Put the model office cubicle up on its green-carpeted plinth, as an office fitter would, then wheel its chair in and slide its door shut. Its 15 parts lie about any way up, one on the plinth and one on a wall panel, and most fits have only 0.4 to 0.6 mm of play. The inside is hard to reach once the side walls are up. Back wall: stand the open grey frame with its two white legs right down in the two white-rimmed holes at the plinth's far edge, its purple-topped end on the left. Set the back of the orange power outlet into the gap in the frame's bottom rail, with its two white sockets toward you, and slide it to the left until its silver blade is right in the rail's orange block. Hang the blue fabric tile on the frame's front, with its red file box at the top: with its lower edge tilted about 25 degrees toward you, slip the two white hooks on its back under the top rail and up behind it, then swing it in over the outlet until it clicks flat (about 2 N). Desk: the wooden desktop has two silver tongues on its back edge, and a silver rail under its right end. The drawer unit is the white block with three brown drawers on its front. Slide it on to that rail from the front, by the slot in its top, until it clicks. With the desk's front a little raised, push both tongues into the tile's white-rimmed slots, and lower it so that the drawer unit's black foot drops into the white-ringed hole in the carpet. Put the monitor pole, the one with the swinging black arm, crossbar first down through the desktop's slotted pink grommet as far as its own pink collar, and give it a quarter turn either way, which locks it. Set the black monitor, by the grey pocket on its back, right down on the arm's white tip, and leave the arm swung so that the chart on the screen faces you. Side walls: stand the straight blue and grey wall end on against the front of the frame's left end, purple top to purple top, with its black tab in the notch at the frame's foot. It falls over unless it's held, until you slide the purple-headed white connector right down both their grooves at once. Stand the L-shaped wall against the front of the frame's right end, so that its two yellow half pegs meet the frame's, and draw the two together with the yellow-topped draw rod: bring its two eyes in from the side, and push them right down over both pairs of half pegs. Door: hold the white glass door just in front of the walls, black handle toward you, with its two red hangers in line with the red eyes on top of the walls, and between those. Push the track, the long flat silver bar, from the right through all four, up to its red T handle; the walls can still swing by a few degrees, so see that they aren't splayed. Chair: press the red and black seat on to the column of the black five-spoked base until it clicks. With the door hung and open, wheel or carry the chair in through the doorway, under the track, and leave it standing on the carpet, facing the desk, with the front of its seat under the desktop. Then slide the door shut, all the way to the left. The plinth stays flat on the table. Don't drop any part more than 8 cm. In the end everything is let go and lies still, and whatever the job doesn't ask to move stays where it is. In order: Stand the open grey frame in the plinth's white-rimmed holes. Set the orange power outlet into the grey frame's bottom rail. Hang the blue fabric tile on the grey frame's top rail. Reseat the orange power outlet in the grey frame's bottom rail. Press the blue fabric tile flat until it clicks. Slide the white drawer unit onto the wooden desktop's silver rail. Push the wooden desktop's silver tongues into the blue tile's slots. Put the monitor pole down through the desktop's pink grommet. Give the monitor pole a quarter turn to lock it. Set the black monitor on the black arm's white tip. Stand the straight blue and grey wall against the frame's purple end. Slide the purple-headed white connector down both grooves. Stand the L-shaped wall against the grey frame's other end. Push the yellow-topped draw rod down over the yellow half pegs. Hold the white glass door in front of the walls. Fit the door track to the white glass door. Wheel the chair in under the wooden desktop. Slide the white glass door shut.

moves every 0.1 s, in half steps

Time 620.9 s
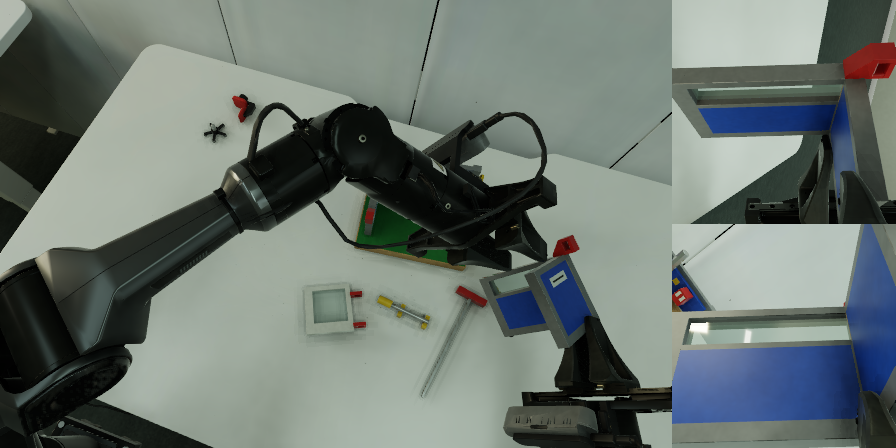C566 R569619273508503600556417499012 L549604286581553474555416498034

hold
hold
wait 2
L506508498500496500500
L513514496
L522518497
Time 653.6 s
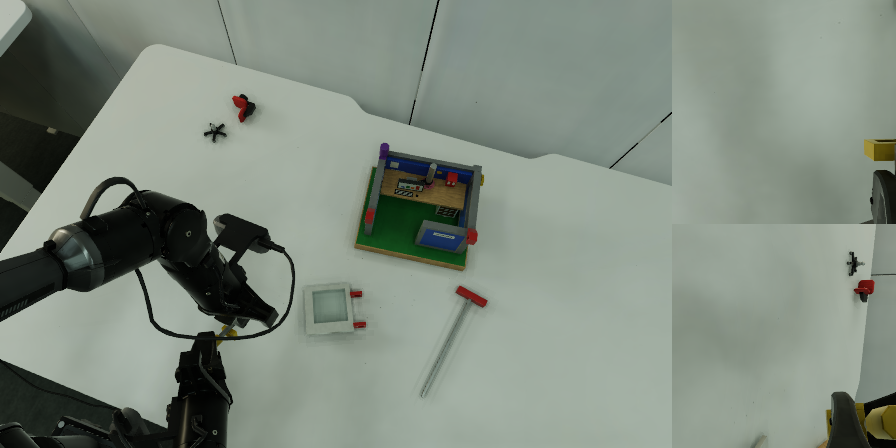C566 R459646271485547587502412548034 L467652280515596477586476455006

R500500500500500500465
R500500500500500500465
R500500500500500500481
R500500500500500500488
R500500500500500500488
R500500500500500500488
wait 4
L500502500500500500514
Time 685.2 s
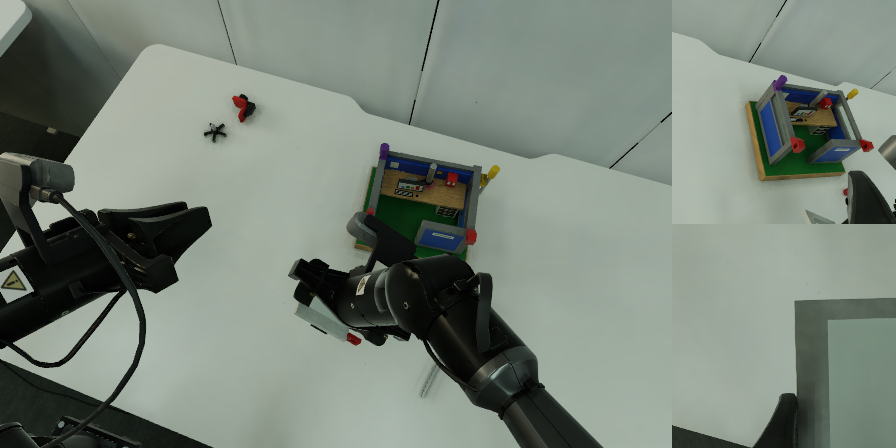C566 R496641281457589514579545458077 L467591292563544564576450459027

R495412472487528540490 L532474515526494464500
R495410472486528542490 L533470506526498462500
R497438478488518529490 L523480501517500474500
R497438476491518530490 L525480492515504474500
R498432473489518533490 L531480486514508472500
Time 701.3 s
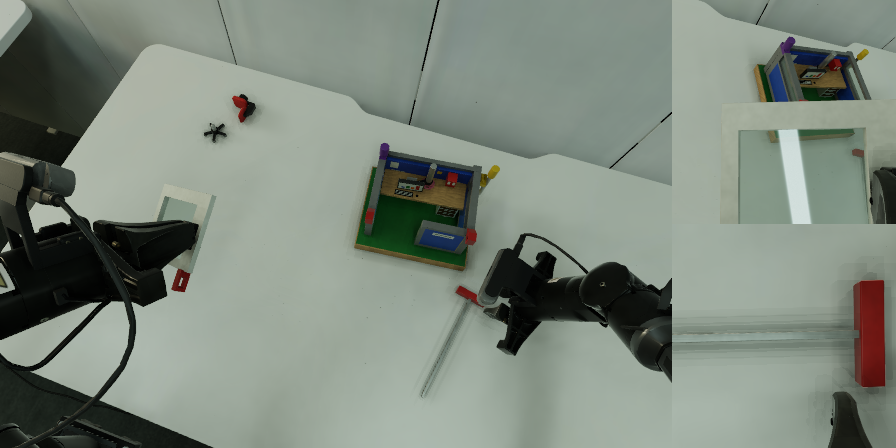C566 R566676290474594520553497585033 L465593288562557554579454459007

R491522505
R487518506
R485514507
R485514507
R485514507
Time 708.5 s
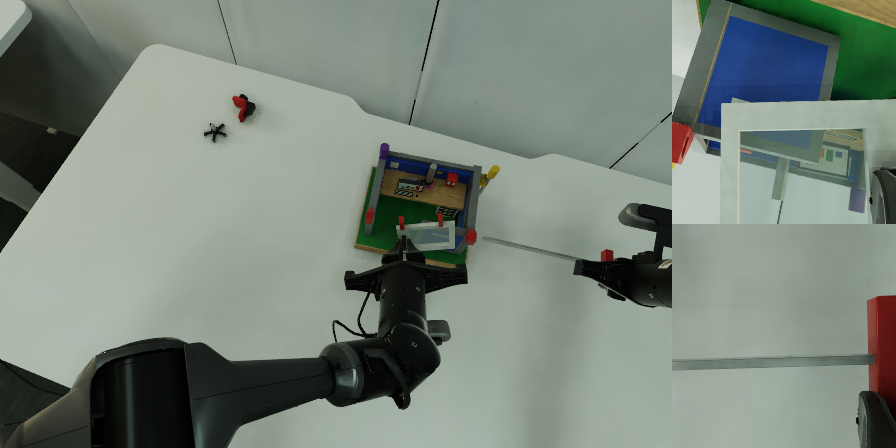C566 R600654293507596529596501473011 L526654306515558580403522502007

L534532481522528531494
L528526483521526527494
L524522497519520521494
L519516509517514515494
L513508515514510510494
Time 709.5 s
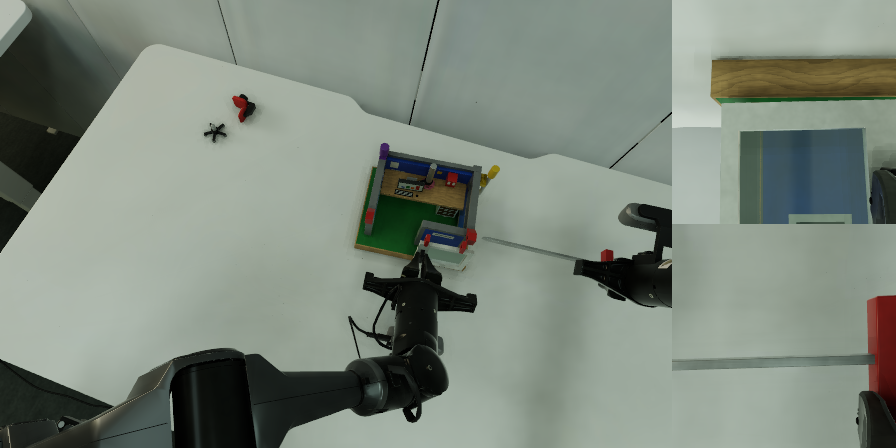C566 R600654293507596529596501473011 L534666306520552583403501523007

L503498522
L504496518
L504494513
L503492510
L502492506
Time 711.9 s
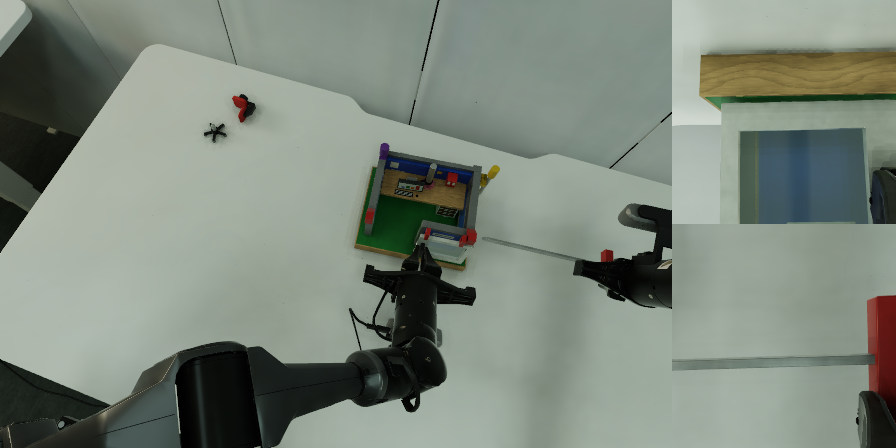C566 R600655293507595529596501474011 L534666309520550584403500524007

R499504503505494496490 L500496515
L501498510
L502500506
R492500502
R486500502
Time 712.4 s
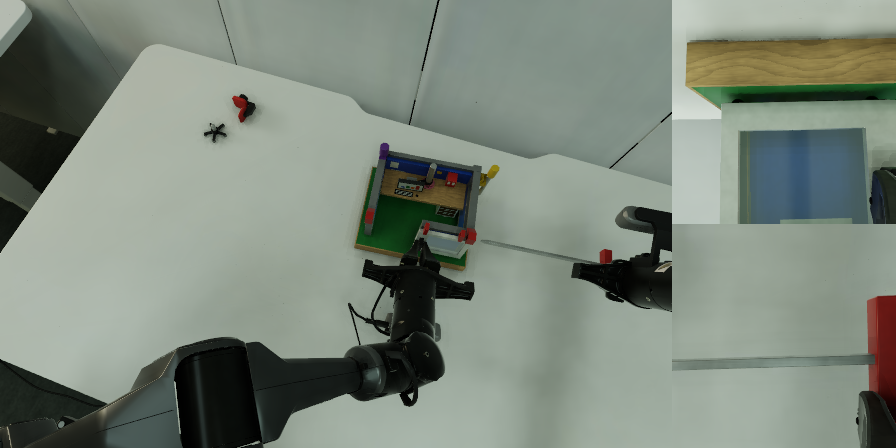C566 R600655293508595531597500476011 L534666310520549585403500524007

R480500504 L504502499
R480500504 L504502499
R487500504 L504502501
R492500502
R496502501
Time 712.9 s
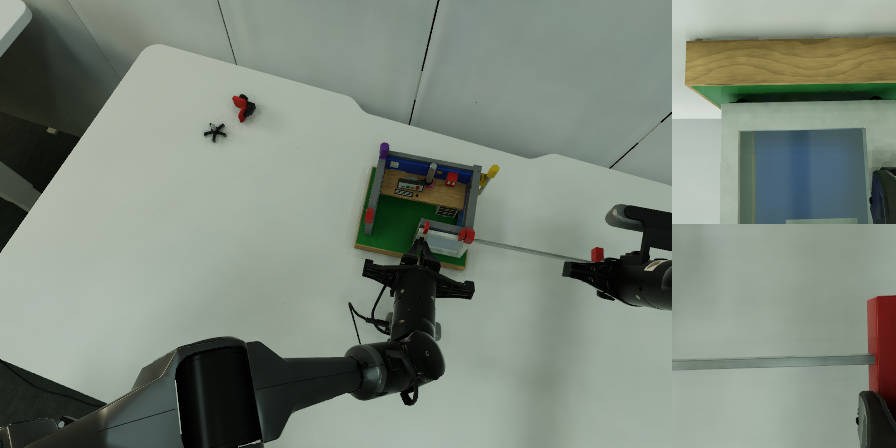C566 R597655294508595531597500476011 L534666311520549585403500523007

hold
hold
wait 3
R492502501 L497502499
R486502502
R482502504 L496502499498498501494
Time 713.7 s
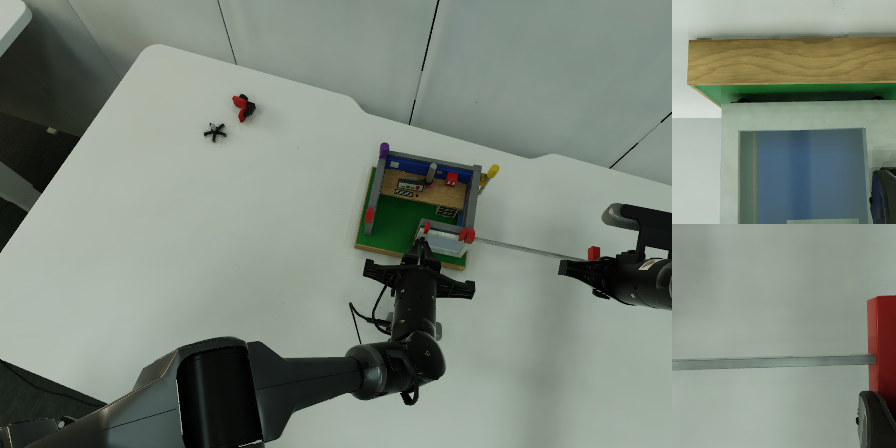C566 R595655294508595532597500476011 L534666311521549585403500523007

R484500503 L495502497
R484500501 L495502497
R485500500 L495502497
R485500500 L493502498
R482500504 L494502500
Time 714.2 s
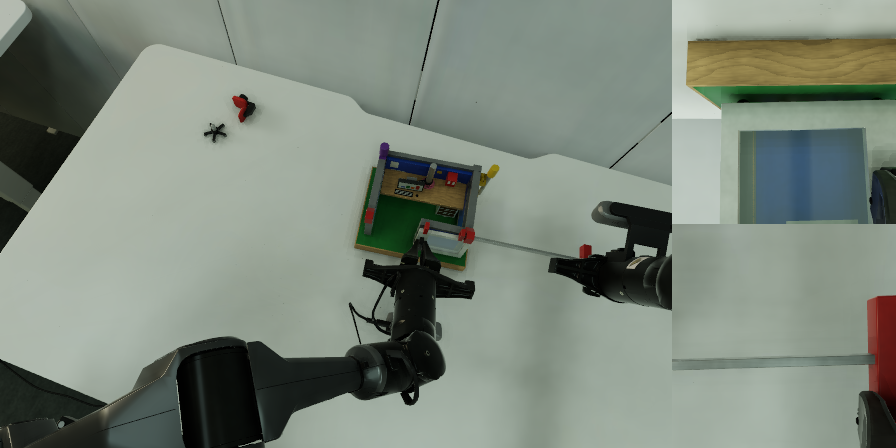C566 R592655295508594532597500475011 L534666311520549585403501523007

R480500504 L496502499
R480500504 L496500499
R478500503
R474502504
R472502505
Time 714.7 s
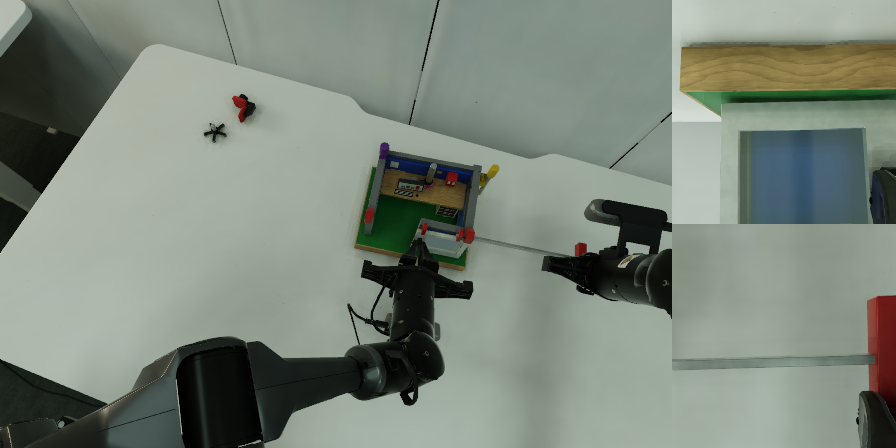C566 R591654296510594532597498475011 L533666311519550585402500522007

R470502505
R468504506
R464506507
R461506508 L504498499
R470506505
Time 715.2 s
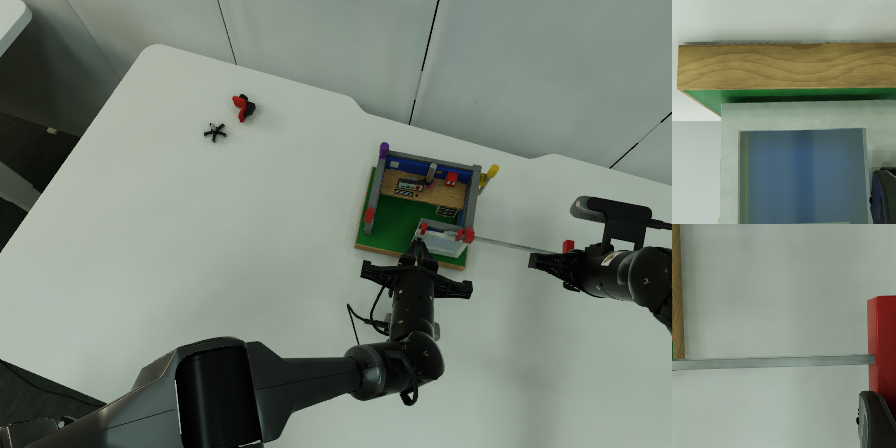C566 R586654297509594532597499475011 L533666311519550585402500522007

R476504503
R478504505
R478504505
R478504505
R478504505
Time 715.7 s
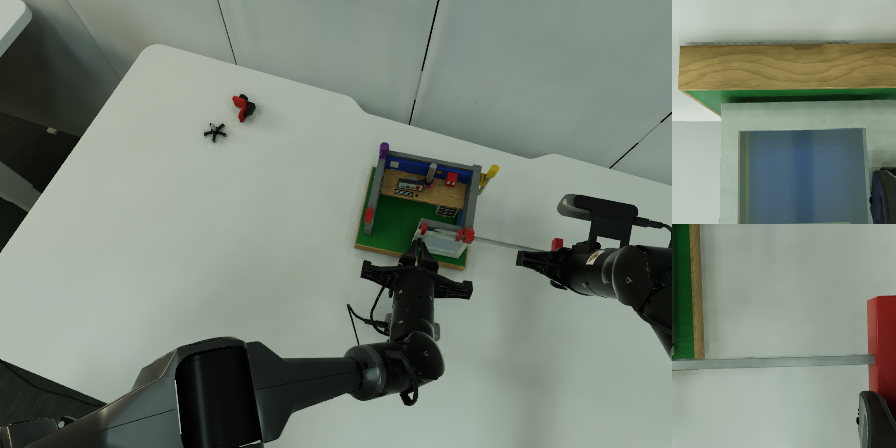C566 R582655298509594532597499475011 L533666310519550585402500522007

R478502505
R480502504
R486502502
R492502502
R496502501
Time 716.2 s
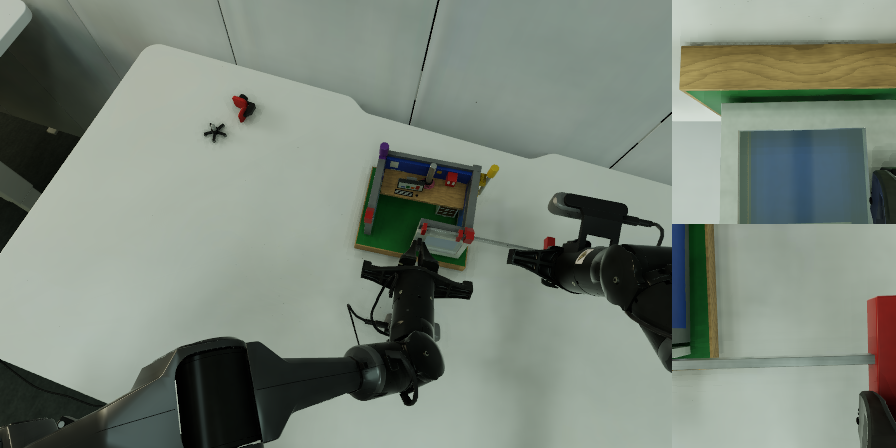C566 R579655298509594532597499475011 L533666310519550585402500522007

hold
hold
R495502504501498502490
R491502505503498501490
R491502505
R493502504
R497502503
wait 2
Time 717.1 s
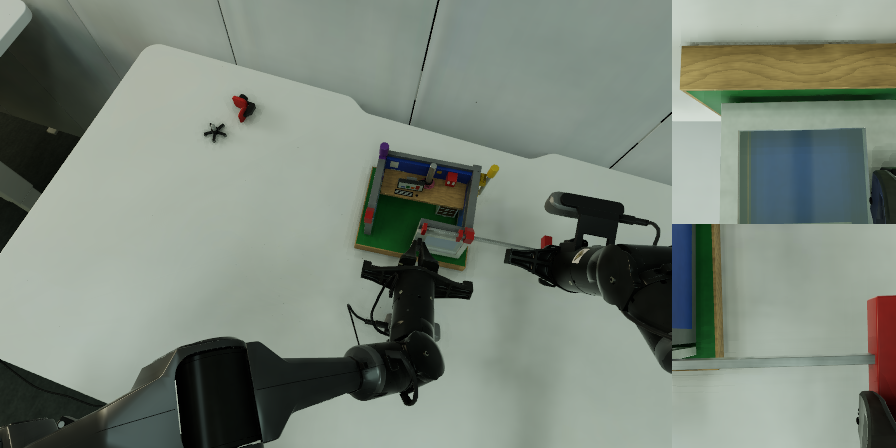C566 R579655299509594533597499476011 L533666310519550585402500522007

R480502504 L501498502500500500514
R463502508 L501498502499498498505
R451502509
R447500511
R453498511 L496504499
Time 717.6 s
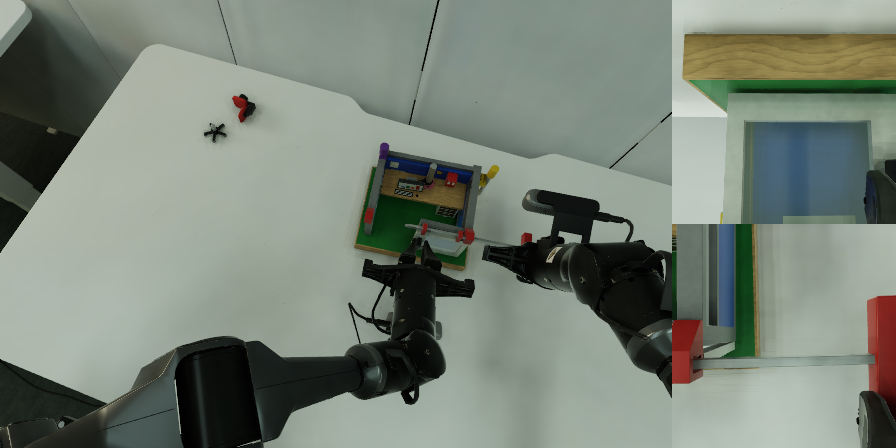C566 R570655300508594534597501476011 L533665311520549585402501522012

R461498510 L496504499
R469498508 L497504499
R484498503 L497504499
R488498502 L497502499
R490498501500502500490 L497502499
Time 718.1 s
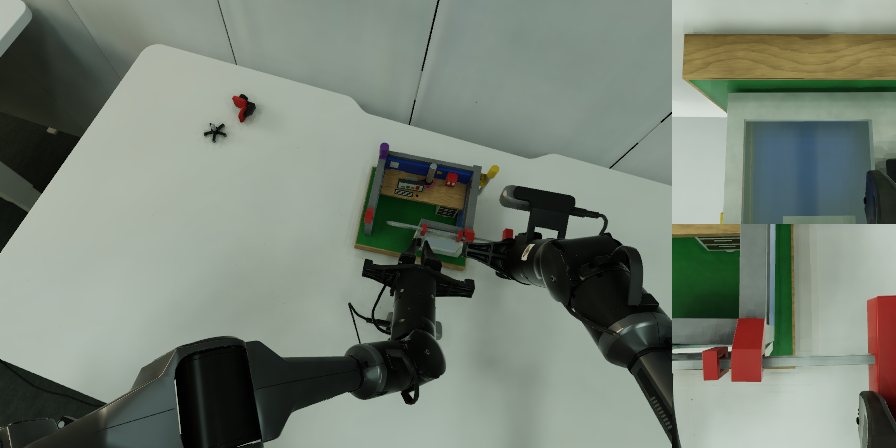C566 R564655302508594534597500477011 L533665311520549585402501522012

R488498502
R486498502
R484498503
R482500504
R489498504
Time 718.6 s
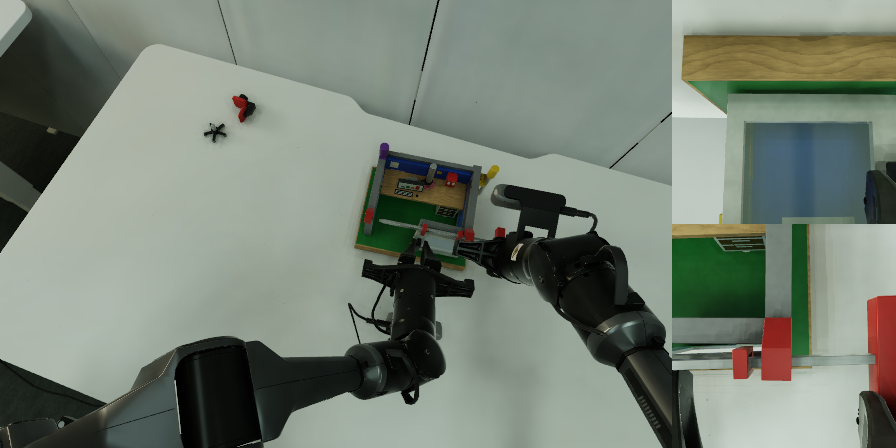C566 R561655302508594535597501477011 L533665311519550585402501522012

R496498501
hold
hold
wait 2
R501498497497504499490
R499498498496504499490
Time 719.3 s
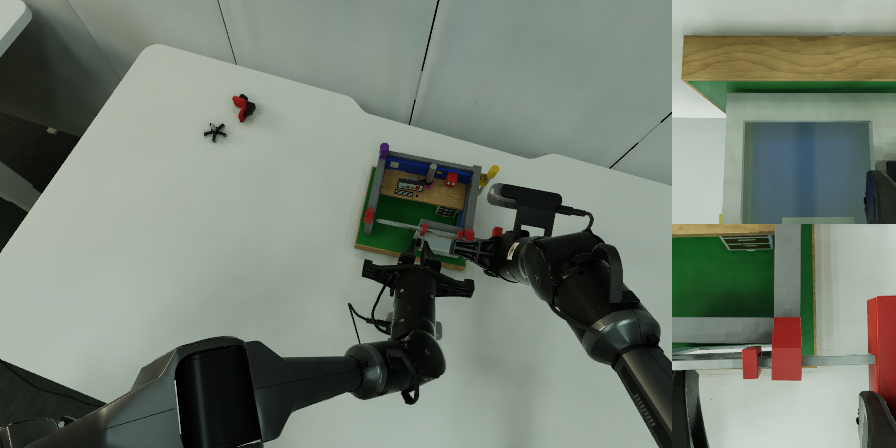C566 R560655302508594534597500476011 L533665311519550585402501522012

R494498500
R488498502
R484500503
R482500504
R484500503
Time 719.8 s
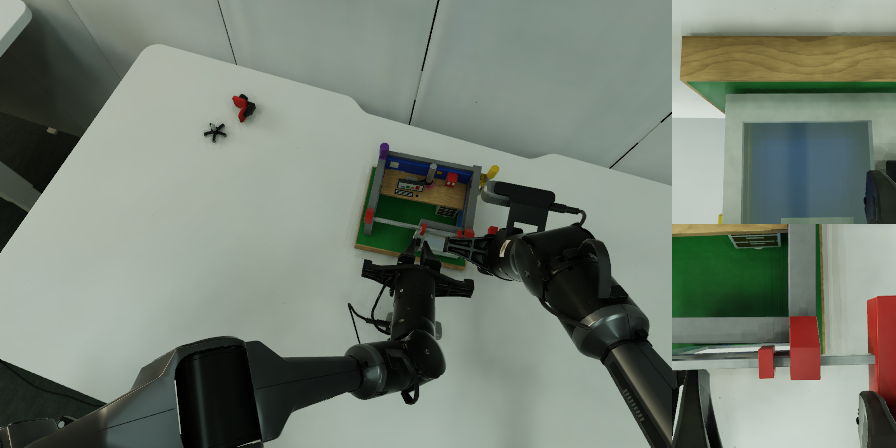C566 R558655303509594533597500475011 L533666311519550585402501521012

R490500501
R496500499
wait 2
R492498502
R489498504
R485498505
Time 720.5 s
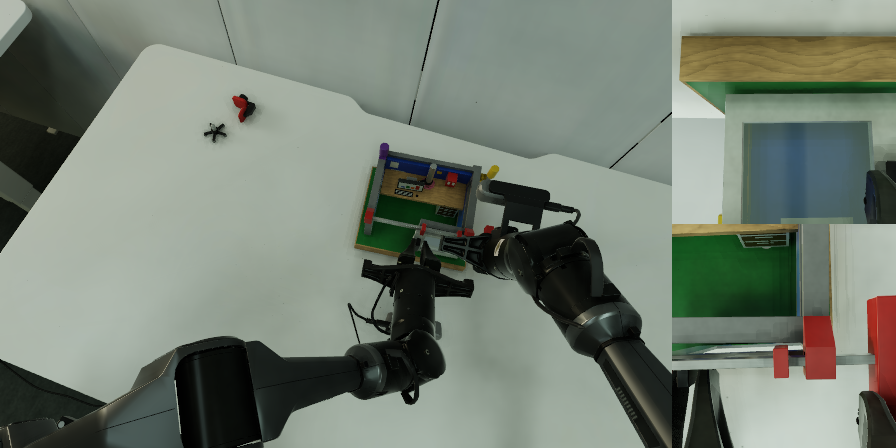C566 R557655303509594532597500475011 L533666311519550585402501521012

R482498504
R485498505
R485498505
R482498504
R485500505
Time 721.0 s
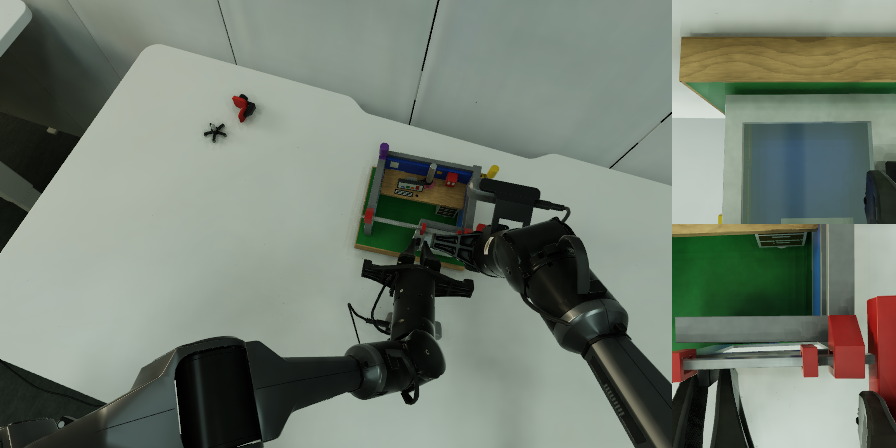C566 R554655304509594532597499475011 L533666311519550585402501521012

R490500503
R494498502
hold
hold
R498498501501500502514 L500500500500502500514
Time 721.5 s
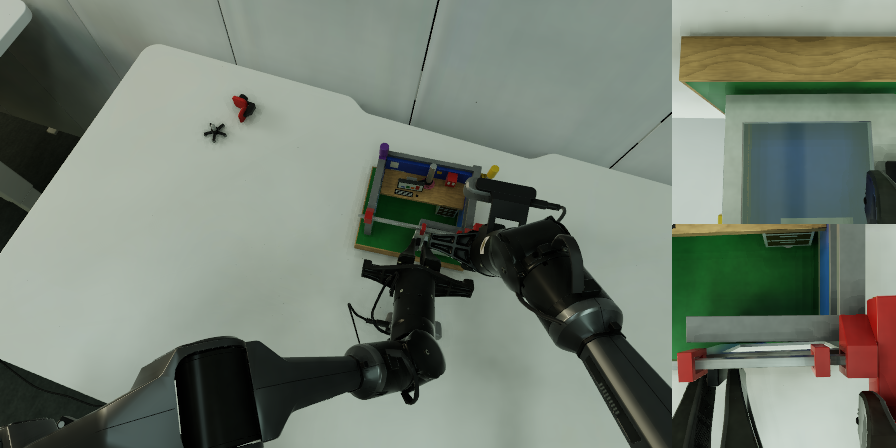C566 R553655304509594532597500475012 L533666311519550585402501521015

R498498501501500502511 L500500500500502500514
R498498501500500500507 L501500502500500500507
hold
L503498501
R504502501
R503486495 L500492487
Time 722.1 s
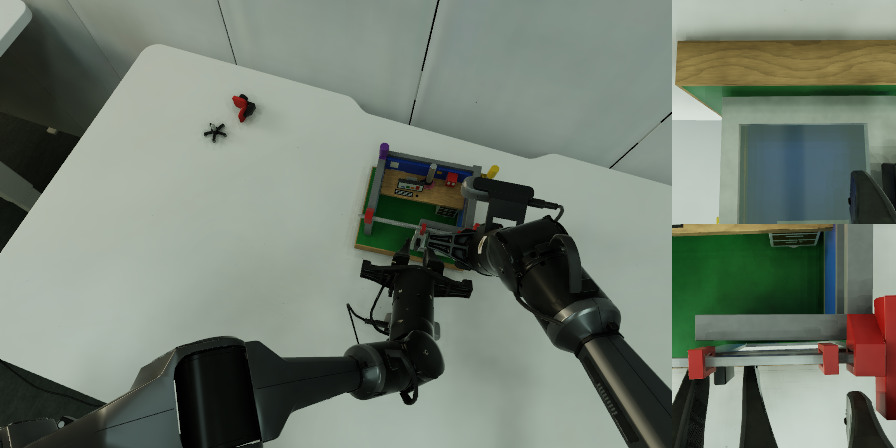C566 R552655304509594532597500476021 L533666311519550585402501521025

R503472489 L498484475
R501460485501500502500 L495478464
R501452483 L487478460499498498500
R502448480505498503500 L477480461496494495500
R507448477507496502500 L470482465493490490500
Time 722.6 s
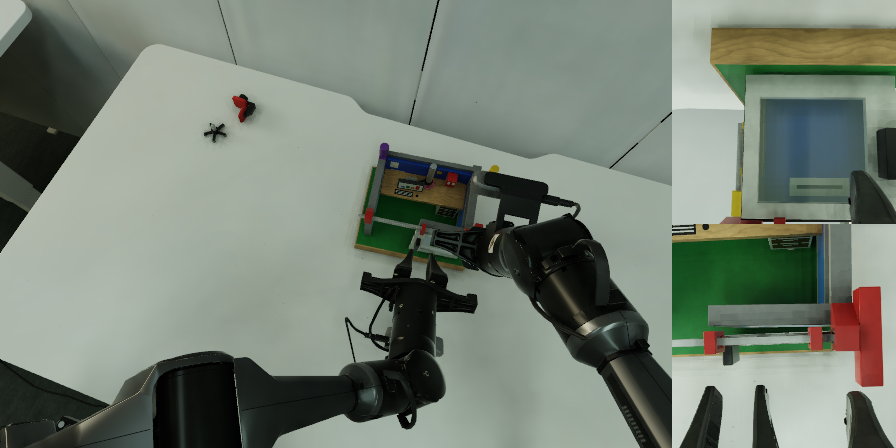C566 R552646302507594534597501475021 L532661304521550584403503523025

R513440467509494501500 L462480466489486487500
R520438456511494501500 L458480467486484483500
R522440455511494501500 L459482469486484483500
R523440453513494502500 L456484468484482484500
R524440450515494501500 L451486465484482482500
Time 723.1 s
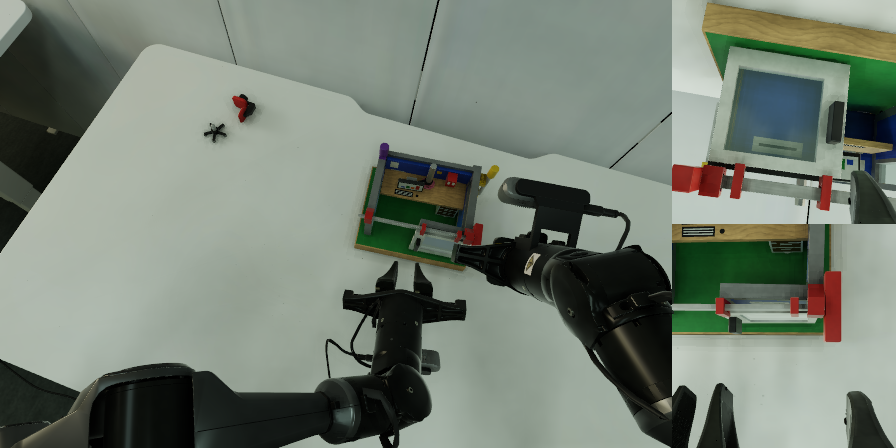C566 R555632293504591542598505480021 L525656297519555581402516512025

R523438447517494501500 L448486462481482481500
R518456463513496500500 L461492470487486485500
R517456461515494500500 L464496474487486485500
R519454454518494498500 L462496472484484484500
R522446445521494500500 L455496470482482483500
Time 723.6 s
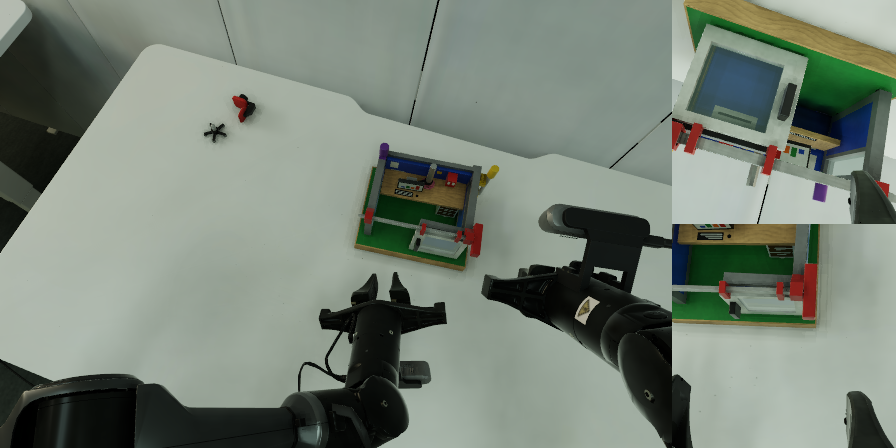C566 R558621283502586551598507484021 L517652292517560578404528500025

R517456461517496501500 L466498477485486486500
R516458459518494498500 L473504488486486483500
R517456453522494497500 L476508497486486481500
R520448443526492496500 L474510504485484480500
R516460459522494495500 L478510505489486485500
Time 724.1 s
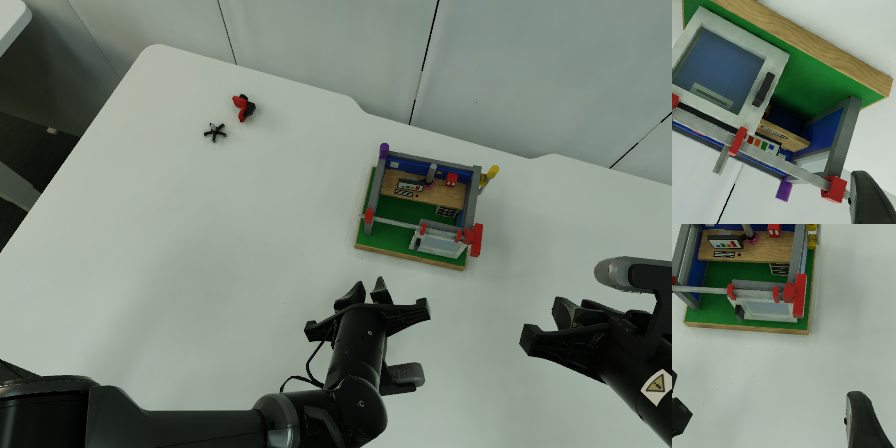C566 R561610273500577563599508489021 L512651290518564575408539489025

R515462455523494495500 L482512516488484483500
R515460447525496492500 L485514526488482481500
R518454438529494491500 L485516532485482478500
R514466458521496493500 L489512525489486485500
R509484481513498496500 L487514531488484481500
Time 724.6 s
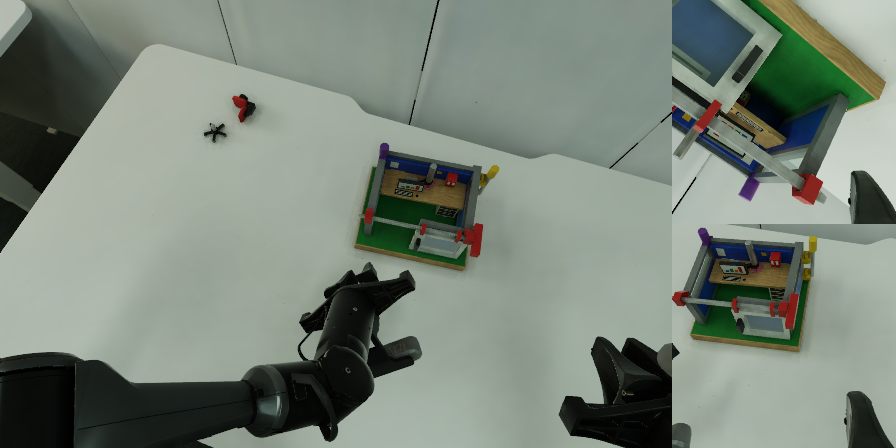C566 R564602263501567574600506494021 L509653295517567572415547476025

R503498497506500498500 L485516540485480473500
R503502503 L483518547483474466500
R503502503 L478518555483472466500
R503502503 L477518553481472466500
L476518552480472464500
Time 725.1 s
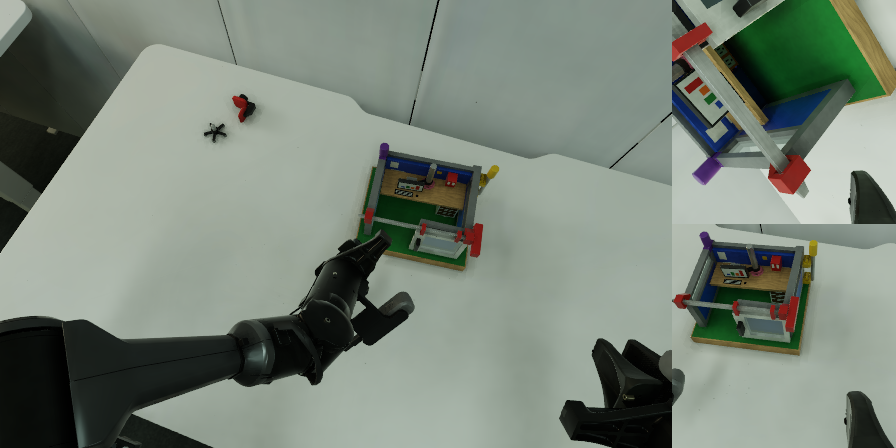C566 R564602263501566575600506494021 L506656306519571568434561455025

L475518548480470464500
L473518546480470464500
L470516543478470465500
L469516541478472465500
L467516540479472467500
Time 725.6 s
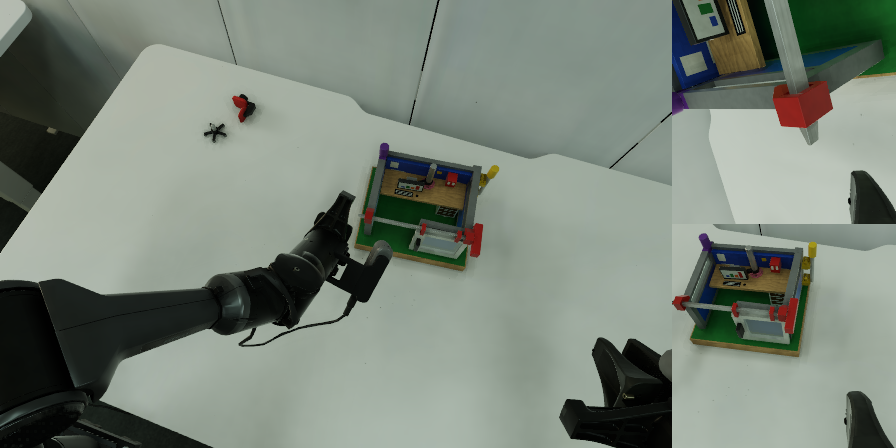C566 R564602263501565576600506494021 L500658316523574563462566436025

L466514538479470467500
L465514536479470467500
L465514534478470465500
L462512533478470465500
L462512531476470465500
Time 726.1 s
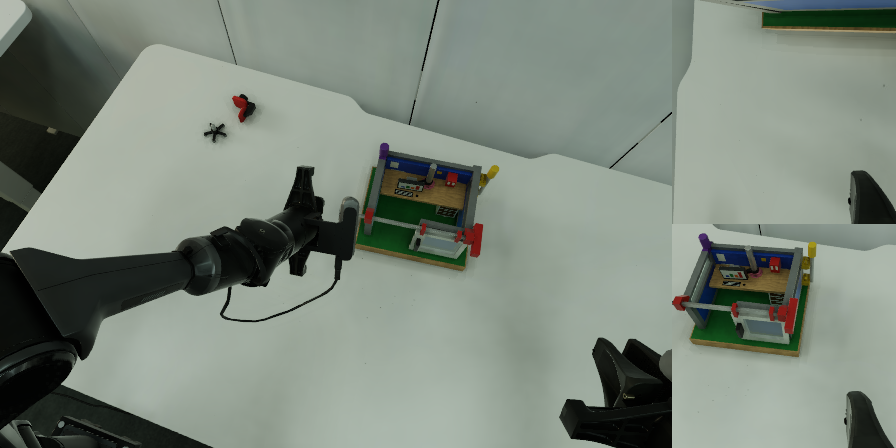C566 R564602263501565576600506494021 L492660325526577559493562422025

L461512529477470467500
L460512527477470467500
L463516530477468467500
L465520536477468467500
L470526550477468467500
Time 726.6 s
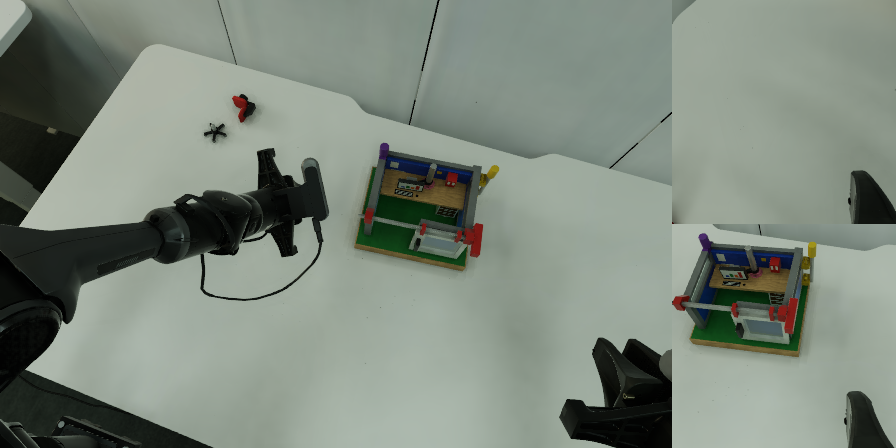C566 R564602263501565576600506494021 L484662333530578554522549416025

L475532560479466467500
L476534569480464464500
L475532573484464463500
L471528574487466464500
L468524577490466463500
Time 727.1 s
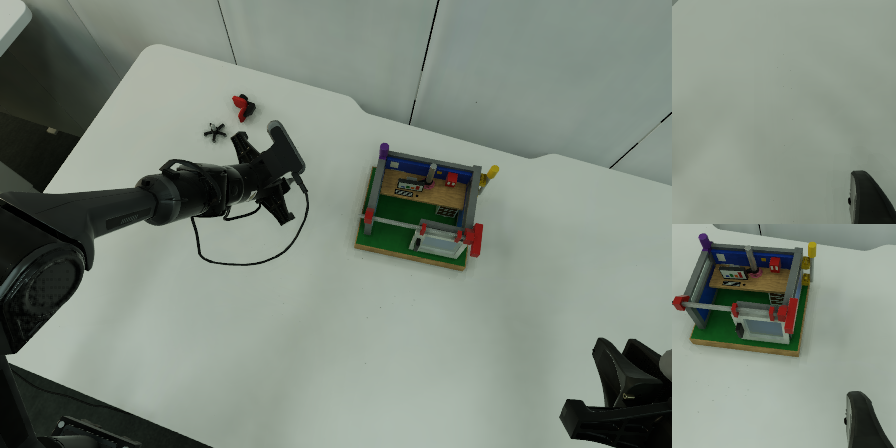C566 R564602263501565576600506494021 L477668347534577554552532421025

L478518555493476473500
L475514554496478474500
L469514560497474471500
L475512554498478475500
L466512557500478475500
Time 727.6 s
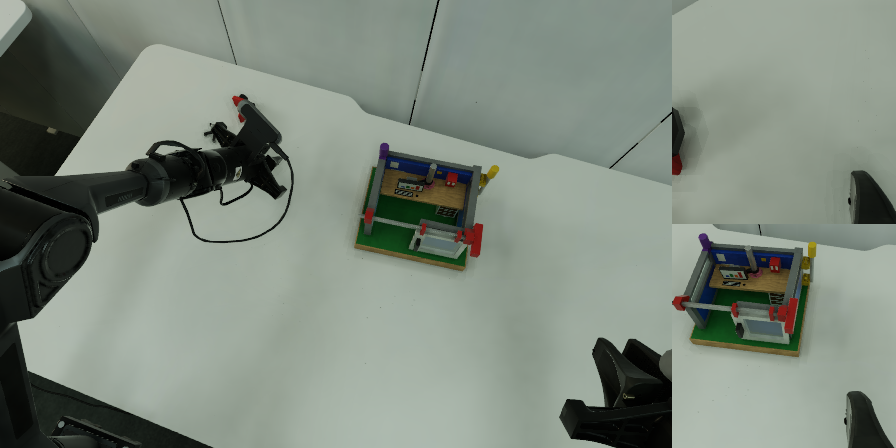C566 R564602263501565576600506494021 L470670359536573558569521431025

L459510563502476474500
L464508558503478476500
L456508560505476475500
L454506559505476475500
L453506557505478475500
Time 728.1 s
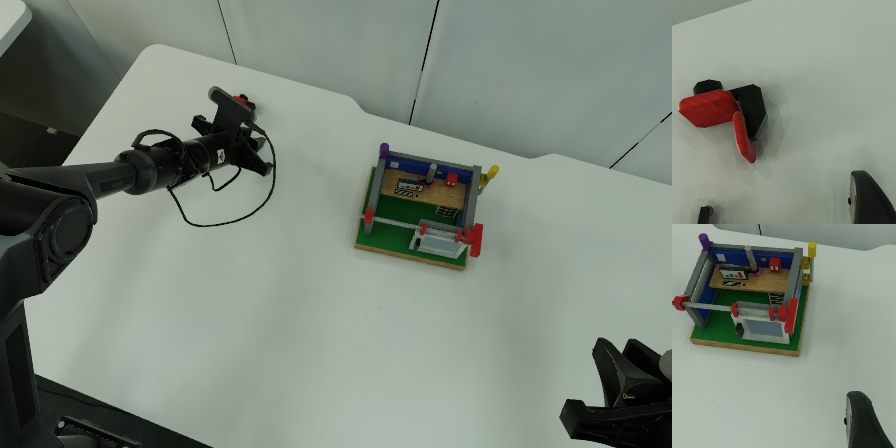C566 R564602263501565576600506494021 L461672370536566566582511444025

L468504539505484482500
L473502534505486484500
L476500531506488486500
L476500531506490486500
L477500526505490488500
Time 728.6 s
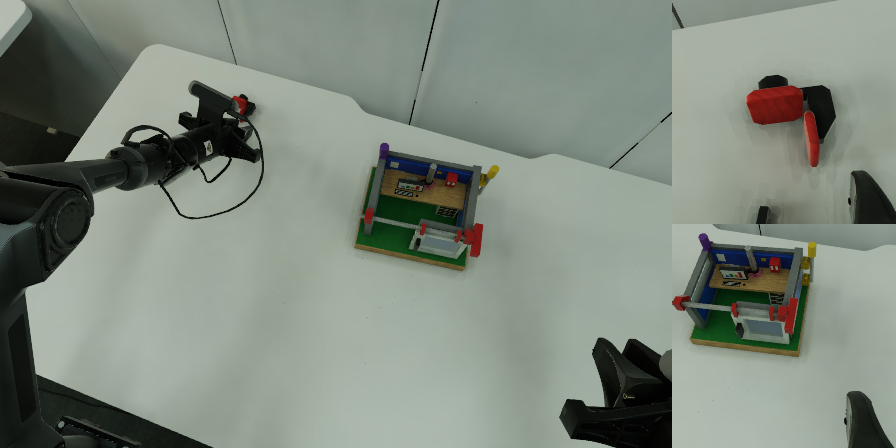C566 R564602263501565576600506494021 L455672376535562570587506452025

L478502524503490491500
L483502520503492491500
L487502519503494491500
L486502517503494491500
L485500517503492491500
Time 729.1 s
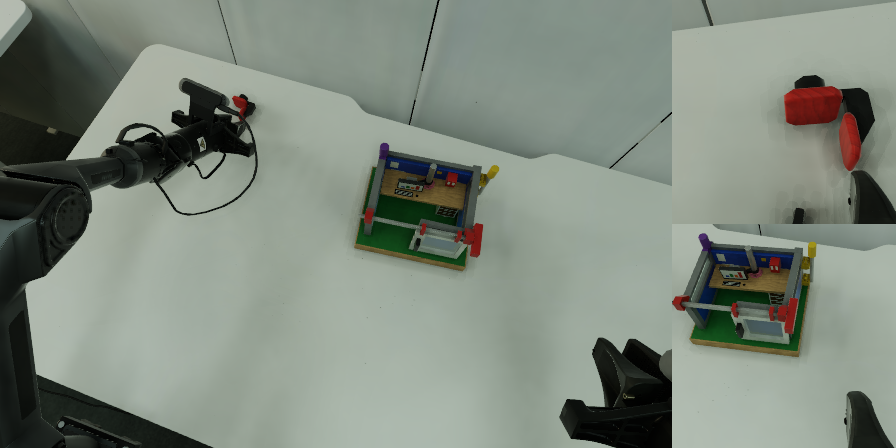C566 R564602263501565576600506494021 L452673379534560572589504455025

L488500516503494491500
L492500513504496492500
L497500509504496492500
L500500506502498493500
L500500506
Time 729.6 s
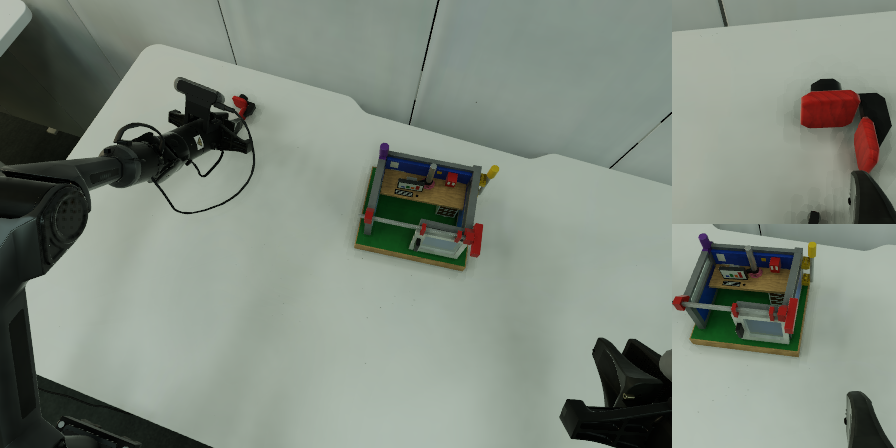C566 R564602263501565576600506494021 L450673380533559574591502458025

L500502506
L499502504
hold
hold
hold
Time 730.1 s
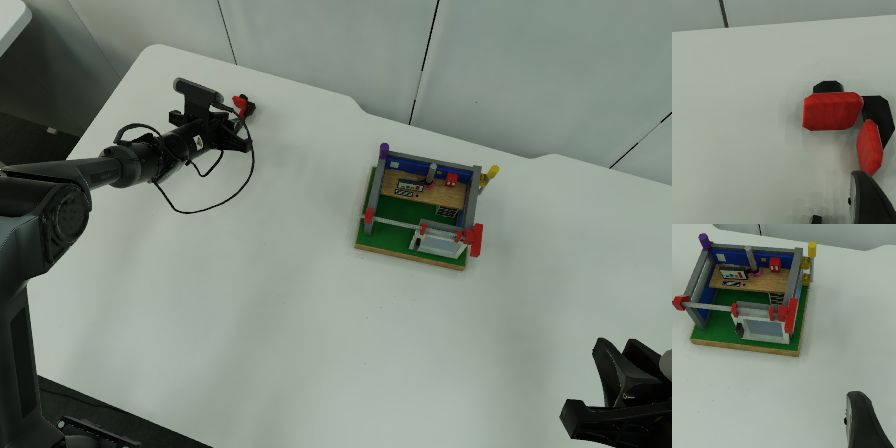C566 R564602263501565576600506494021 L450673380534558574591500458025

hold
hold
hold
L504506505501498502500
L506510513
L507512517
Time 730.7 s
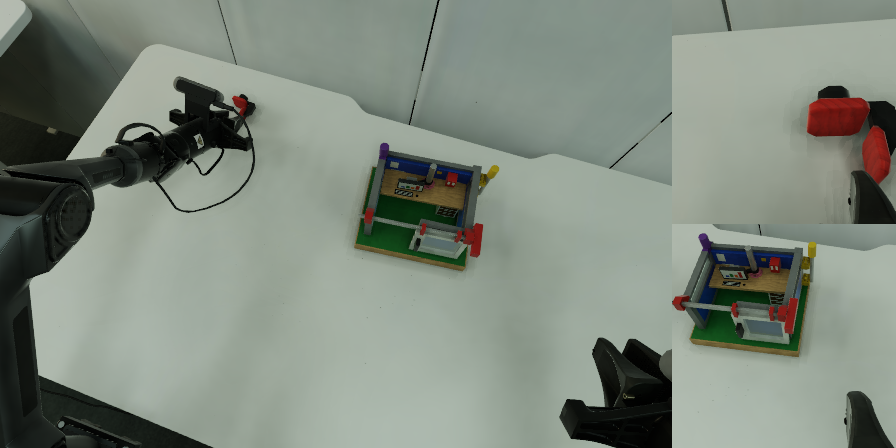C566 R564602263501565576600506494021 L450673382534557575591501458025

L505514515
L506514513
L507516510
L509516510
L511516509
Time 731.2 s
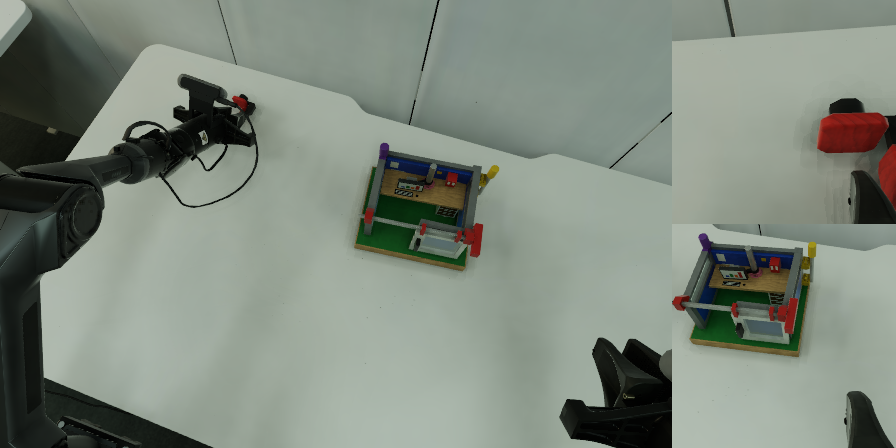C566 R564602263501565576600506494021 L451675386533556576591501459025

L508514506
L506510500
L503506497
L503504497
L503504497
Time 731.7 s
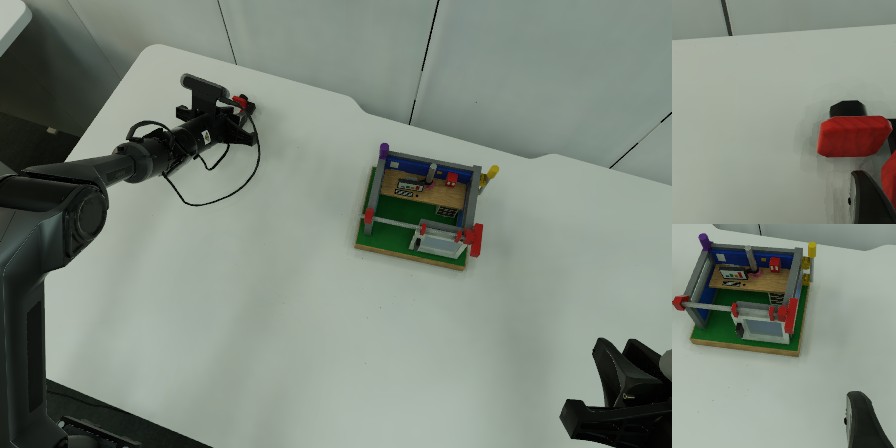C566 R564602263501565576600506494021 L452676386533557575591501459025

L503504497
L503504497
hold
hold
hold
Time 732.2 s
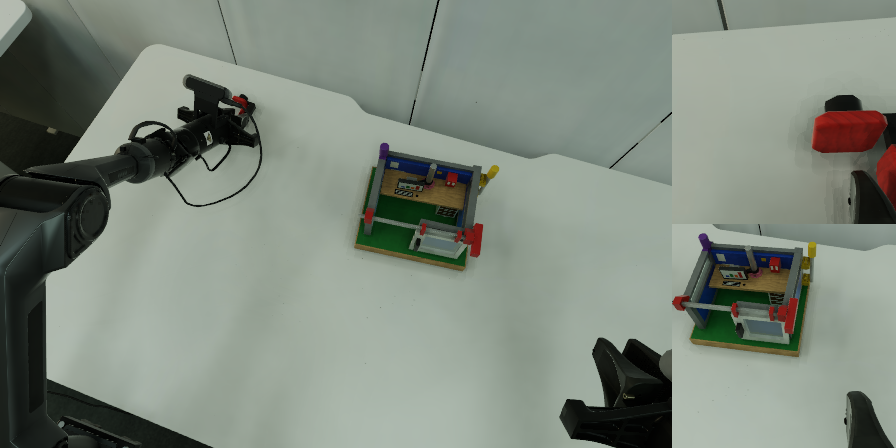C566 R564602263501565576600506494021 L452677386533558575591501459025

hold
L498500501498500501475
L498500501498500501475
L498498501500498500489
hold
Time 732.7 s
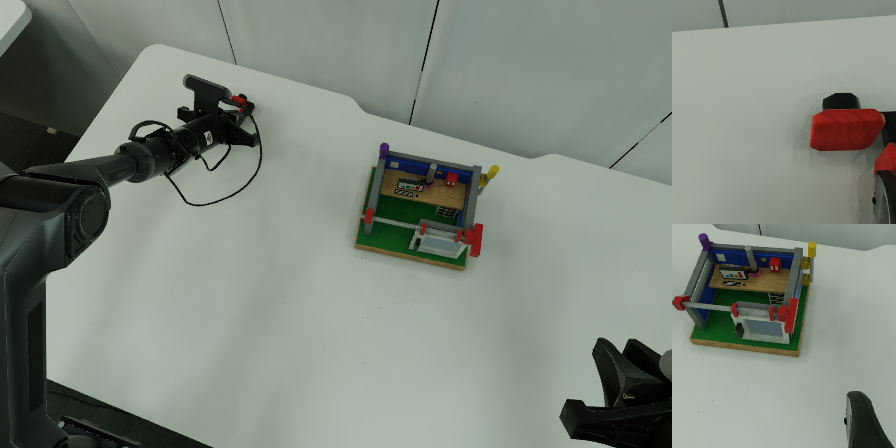C566 R564602263501565576600506494021 L452677386532558574591501459004

hold
hold
hold
hold
hold
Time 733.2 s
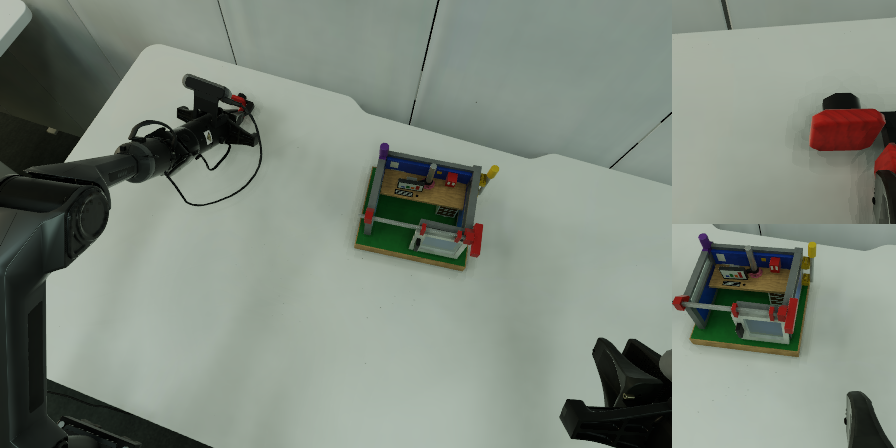C566 R564602263501565576600506494021 L452677386532558575592501460005

hold
L501484497
L500468500
L498462501502502506496
L496464501504504511496
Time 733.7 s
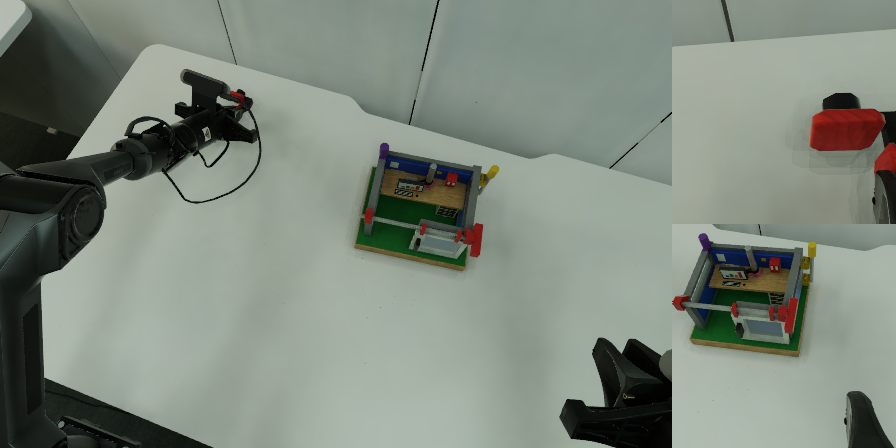C566 R564602263501565576600506494021 L452673386532558575591502460005

L491478499504506520496
L490488495506506525496
L487494492505510536496
L484496488504514541496
L484496488503516543496
